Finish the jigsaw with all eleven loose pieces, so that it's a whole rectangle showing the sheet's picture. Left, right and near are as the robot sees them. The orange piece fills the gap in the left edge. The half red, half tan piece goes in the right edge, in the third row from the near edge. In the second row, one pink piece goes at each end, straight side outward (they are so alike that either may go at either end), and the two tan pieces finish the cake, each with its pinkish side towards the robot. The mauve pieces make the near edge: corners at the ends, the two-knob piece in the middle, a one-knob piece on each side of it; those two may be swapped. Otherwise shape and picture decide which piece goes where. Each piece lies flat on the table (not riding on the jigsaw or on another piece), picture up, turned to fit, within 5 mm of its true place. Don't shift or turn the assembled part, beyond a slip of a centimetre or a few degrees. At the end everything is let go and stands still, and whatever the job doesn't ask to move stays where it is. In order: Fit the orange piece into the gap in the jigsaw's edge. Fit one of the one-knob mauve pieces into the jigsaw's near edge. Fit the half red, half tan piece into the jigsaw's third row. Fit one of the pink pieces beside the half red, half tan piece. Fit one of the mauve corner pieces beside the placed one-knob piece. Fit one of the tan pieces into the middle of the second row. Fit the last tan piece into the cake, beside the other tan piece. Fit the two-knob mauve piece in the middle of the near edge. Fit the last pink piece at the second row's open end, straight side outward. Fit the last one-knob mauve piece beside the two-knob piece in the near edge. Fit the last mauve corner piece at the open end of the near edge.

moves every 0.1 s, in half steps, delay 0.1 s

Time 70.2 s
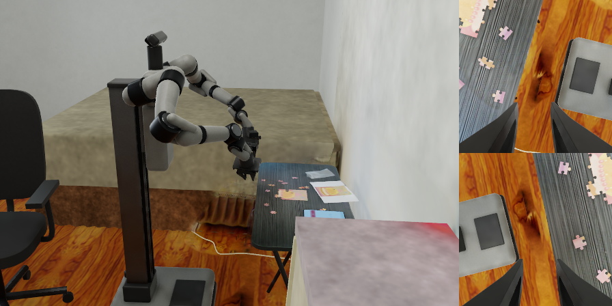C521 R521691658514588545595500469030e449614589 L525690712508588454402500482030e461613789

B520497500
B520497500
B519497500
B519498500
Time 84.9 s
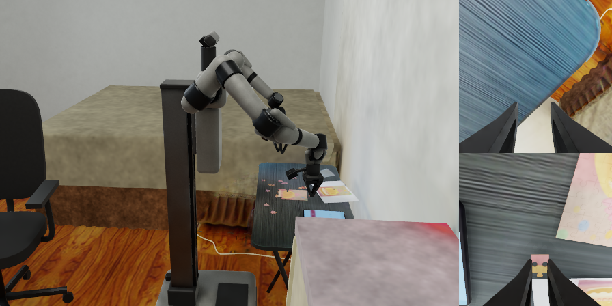C521 R584710661501600500496500600014e532616608 L564700764501600499447501585030e505590787

R454504559502528502500
R456502563502530500500
R456502563502530502500
R452504563502528502500
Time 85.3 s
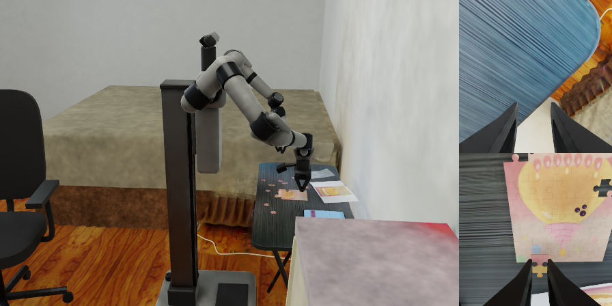C521 R576710673502600500516500599014e529619607 L564700764501600499447501585030e505590787

R456504561500526502500
R460502559502524502500
R473498548504518502500
R478498537504520502500
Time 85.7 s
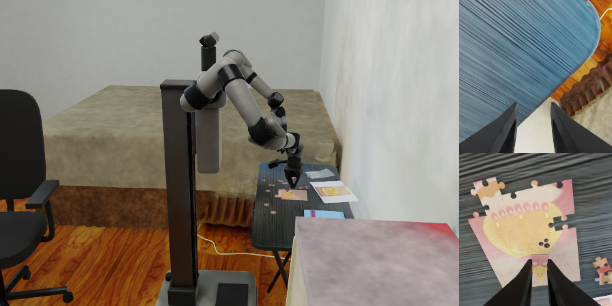C521 R568711682501600499533501594014e528624608 L564700764501600499447501585030e505590787

R480500531502524500500
R478500533502522500500
R482498529502516502500
R493498518502542500500
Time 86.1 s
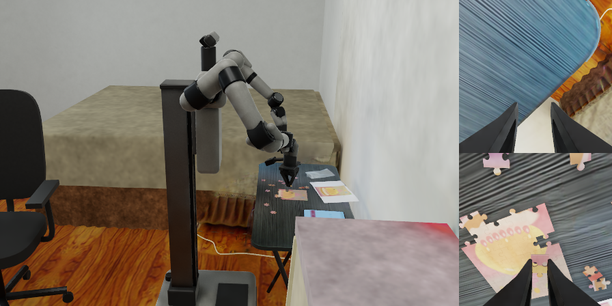C521 R565711687500600499547501588014e527628610 L564700764501600499447501585030e505590787

R497498510502570500500
R491500511502580502500
R491500513502580502500
R493498514504580500500
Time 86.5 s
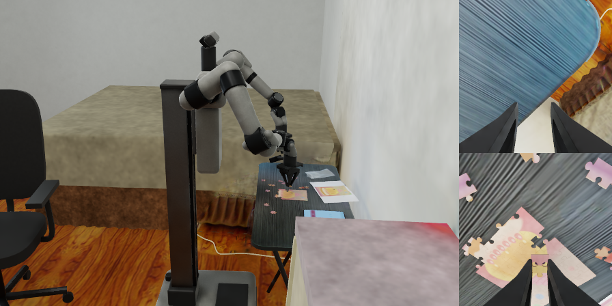C521 R565711686500600498583501556014e524634612 L564700764501600499447501585030e505590787

R491496517504580500500
R491498515504580500500
R495498516504580500500
R495504510502548502500
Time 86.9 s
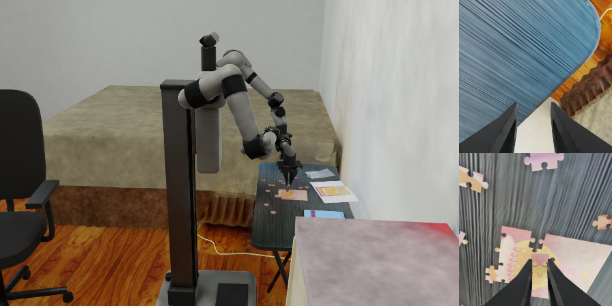C521 R564711687501600499600499502014e523641620 L564700764501600499447501585030e505590787

R499504510502514500500
R504506506
R504512502
R504514502
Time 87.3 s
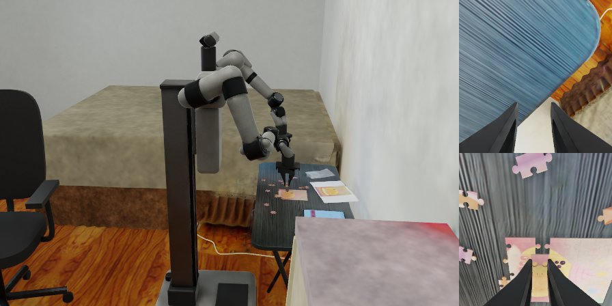C521 R563712688499600499599501489014e523644623 L564700764501600499447501585030e505590787

R506514504
R506508504
R506502504
R508498503
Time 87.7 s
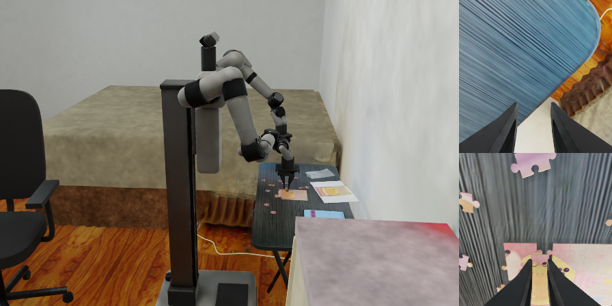C521 R562715688499600499599501489014e521645624 L564700764501600499447501585030e505590787

R508496505
R506498504
R506498504
R504498502
R502498502
